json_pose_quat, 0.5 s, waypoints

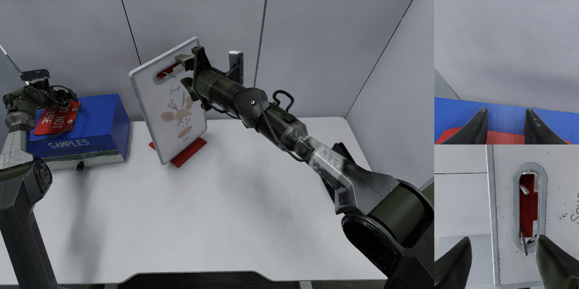R 473 77 379, 73 67 -11, -8 -7 -99, 50. L 629 541 165, 75 19 -63, 24 -97 0, 30. Camera -11 -10 699, 63 2 -78, 1 -100 -2
{"right": {"position": [0.473, 0.077, 0.379], "rotation": [0.612, -0.682, 0.298, -0.268], "gripper": 0.050}, "left": {"position": [0.629, 0.541, 0.165], "rotation": [0.054, -0.896, -0.108, -0.427], "gripper": 0.030}}

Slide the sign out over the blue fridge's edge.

{"right": {"position": [0.473, 0.080, 0.374], "rotation": [0.609, -0.686, 0.297, -0.264], "gripper": 0.051}, "left": {"position": [0.631, 0.538, 0.163], "rotation": [0.053, -0.895, -0.105, -0.430]}}
